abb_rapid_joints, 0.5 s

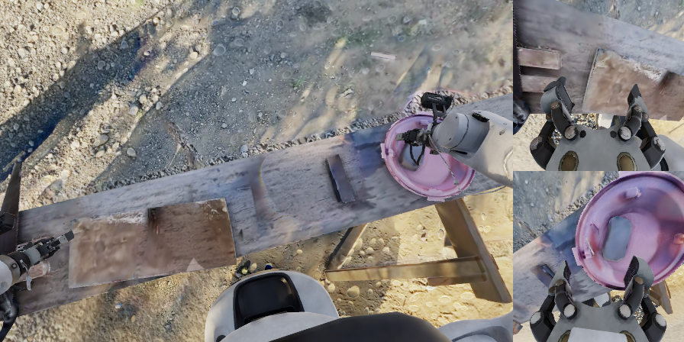R joints 47 -28 -81 -84 46 20 25, 434 -548 116, 31 -15 -94, -45 -89 -1, 101. L joints 129 35 -74 -89 -49 -16 -8, 385 530 118, 41 -10 -91, 18 -96 19, 102. Camera 228 -2 904, 28 -7 -96, -24 -97 0
T_ROB_R: MoveAbsJ [47.3,-27.6,-80.7,-84.2,45.8,20.4,24.7], vmax, fine, tool0;
T_ROB_R: g_MoveTo 101.1;
T_ROB_L: MoveAbsJ [129.3,34.8,-73.6,-88.8,-49.0,-16.4,-8.3], vmax, fine, tool0;
T_ROB_L: g_MoveTo 101.5;

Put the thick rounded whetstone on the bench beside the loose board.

T_ROB_R: MoveAbsJ [44.6,-27.5,-79.9,-76.6,47.8,18.5,27.8], vmax, fine, tool0;
T_ROB_R: g_MoveTo 105.5;
T_ROB_L: g_MoveTo 102.5;
